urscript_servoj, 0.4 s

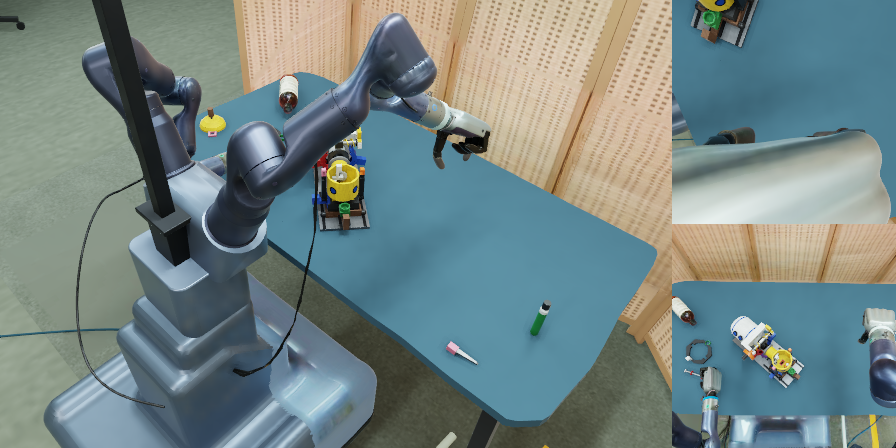R joints 79 -40 21 -112 49 62 -79, 462 -280 287, 5 17 -98, 96 -29 0, 55, tips -13 84 129, -27 129 150, -30 77 98, -43 78 81, -58 81 72. L joints -47 -114 19 -80 19 100 88, 341 351 9, 19 67 -72, 96 -27 0, 42, tips -2 88 123, 15 121 149, 17 78 90, 32 83 76, 51 85 69. Camera -399 -758 994, 52 50 -69, 70 -71 1
servoj([1.3838, -0.6949, 0.3716, -1.9619, 0.8637, 1.0849, -1.3754]) # right
rq_move(110) # right
set_thumb([-0.013, 0.084, 0.129]) # right
set_index([-0.027, 0.129, 0.150]) # right
set_middle([-0.030, 0.077, 0.098]) # right
set_ring([-0.043, 0.078, 0.081]) # right
set_little([-0.058, 0.081, 0.072]) # right
servoj([-0.8241, -1.9853, 0.3367, -1.3904, 0.3320, 1.7511, 1.5281]) # left
rq_move(142) # left
set_thumb([-0.002, 0.088, 0.123]) # left
set_index([0.015, 0.121, 0.149]) # left
set_middle([0.017, 0.078, 0.090]) # left
set_ring([0.032, 0.083, 0.076]) # left
set_little([0.051, 0.085, 0.069]) # left

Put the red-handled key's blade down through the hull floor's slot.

rq_move(97) # right
set_thumb([-0.013, 0.085, 0.128]) # right
servoj([-0.8240, -1.9862, 0.3372, -1.3901, 0.3326, 1.7507, 1.5274]) # left
rq_move(255) # left
set_thumb([-0.003, 0.091, 0.117]) # left
set_index([0.015, 0.113, 0.147]) # left
